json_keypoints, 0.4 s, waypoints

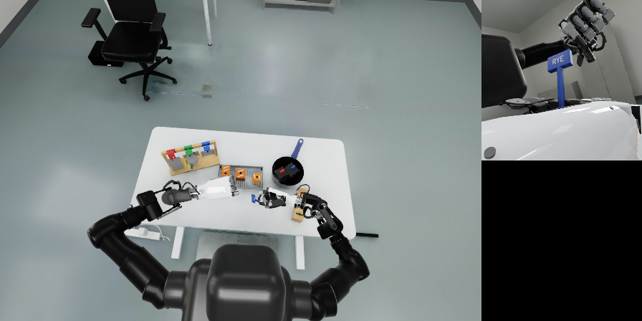R 332 -65 196, -36 86 36, 82 48 -32, 6, tips -54 123 195, -56 169 188, -63 128 153, -84 130 144, -104 131 134. L 352 32 251, 1 -64 -77, 3 -77 64, 29, tips 38 125 192, 44 182 195, 56 130 159, 76 134 150, 96 137 141. Camera 67 10 1147, 43 2 -90, 7 -100 2
{"right": {"points": [375.0, -168.2, 152.9, 321.0, -71.2, 200.2, 342.7, -58.6, 191.8], "thumb": [-53.8, 123.1, 195.2], "index": [-56.1, 169.0, 187.8], "middle": [-63.5, 128.2, 152.5], "ring": [-83.9, 130.4, 144.1], "little": [-103.5, 130.9, 133.8]}, "left": {"points": [350.4, 108.6, 343.7, 352.3, 13.1, 267.0, 350.8, 51.0, 235.6], "thumb": [38.5, 124.8, 191.9], "index": [44.0, 182.2, 194.7], "middle": [55.6, 130.4, 158.9], "ring": [75.7, 134.4, 150.0], "little": [95.5, 137.3, 140.7]}}

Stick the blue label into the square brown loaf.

{"right": {"points": [381.5, -161.9, 164.6, 321.7, -62.7, 197.5, 338.2, -52.9, 191.8], "thumb": [-53.8, 122.9, 195.2]}, "left": {"points": [342.2, 102.0, 339.9, 339.8, 4.6, 265.9, 338.7, 40.5, 234.2], "thumb": [38.5, 124.6, 192.0]}}
